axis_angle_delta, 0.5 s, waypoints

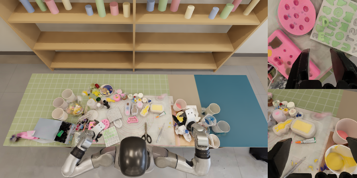R 232 -279 210, 73 31 -61, 35 -93 -5, 81. L 130 234 68, 22 -23 -95, -73 -68 -1, 28. Camera -11 6 1024, 45 0 -89, 1 -100 1

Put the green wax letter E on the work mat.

right position: 0.0 0.0 0.0
left position: 0.9 -1.7 -4.7; rotation: 0.57 0.74 -0.35 4.2; gripper: 2.8
